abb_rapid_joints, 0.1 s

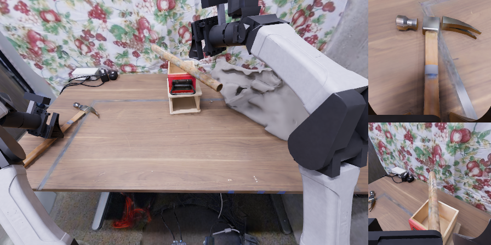R joints 16 124 132 -29 -21 -8, 567 -26 301, 74 58 -33, 62 -78 0, 64. L joints 42 144 125 -50 32 55, 446 569 17, 58 -20 -79, -33 -94 -1, 61. Camera 6 23 545, 69 1 -73, 0 -100 -1
T_ROB_R: MoveAbsJ [16.5,124.0,132.0,-28.5,-20.6,-7.7], vmax, fine, tool0;
T_ROB_R: g_MoveTo 63.8;
T_ROB_L: MoveAbsJ [41.9,143.9,124.7,-50.0,32.3,55.4], vmax, fine, tool0;
T_ROB_L: g_MoveTo 61.5;

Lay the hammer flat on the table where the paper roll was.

T_ROB_R: MoveAbsJ [16.2,122.2,129.2,-27.9,-19.8,-7.7], vmax, fine, tool0;
T_ROB_R: g_MoveTo 63.5;
T_ROB_L: g_MoveTo 21.4;
